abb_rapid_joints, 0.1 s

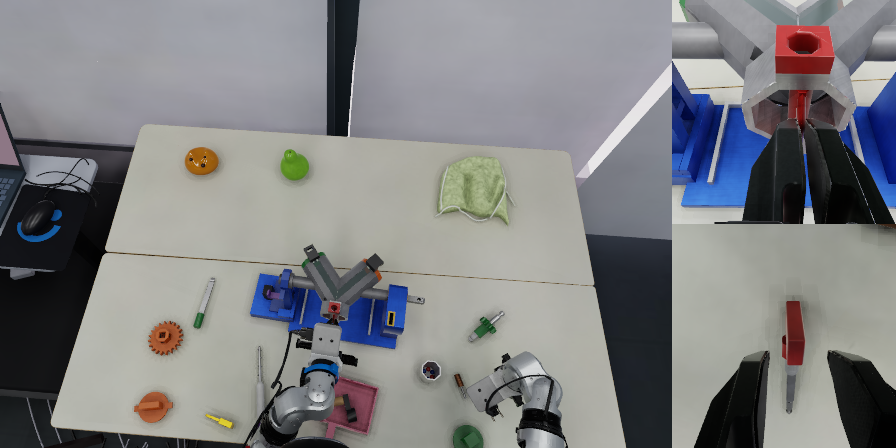R joints -41 -78 33 30 -19 -42 74, 238 -353 62, 4 -7 -100, 87 50 0, 30. L joints -34 -5 -23 -34 -43 71 65, 323 2 146, 92 -10 -39, -10 -99 0, 3. Camera 39 -18 1109, 47 3 -88, 6 -100 0
T_ROB_R: MoveAbsJ [-40.7,-77.6,32.9,29.5,-19.2,-42.3,73.5], vmax, fine, tool0;
T_ROB_R: g_MoveTo 30.4;
T_ROB_L: MoveAbsJ [-34.5,-4.6,-22.5,-34.0,-43.1,70.6,65.1], vmax, fine, tool0;
T_ROB_L: g_MoveTo 3.4;

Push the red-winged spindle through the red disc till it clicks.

T_ROB_R: MoveAbsJ [-40.2,-74.6,34.0,32.5,-23.8,-42.8,69.1], vmax, fine, tool0;
T_ROB_R: g_MoveTo 29.3;
T_ROB_L: MoveAbsJ [-35.0,-5.3,-21.7,-34.0,-43.7,72.1,65.8], vmax, fine, tool0;
T_ROB_L: g_MoveTo 0.0;
